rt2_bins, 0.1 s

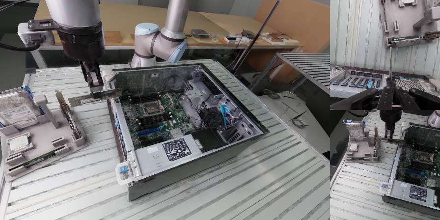R 409 -274 220, 0 0 -100, -99 -12 0, 1. Camera 727 -264 500, -57 38 -73, 39 91 18

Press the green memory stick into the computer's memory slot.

0 128 133 128 128 128 128 255
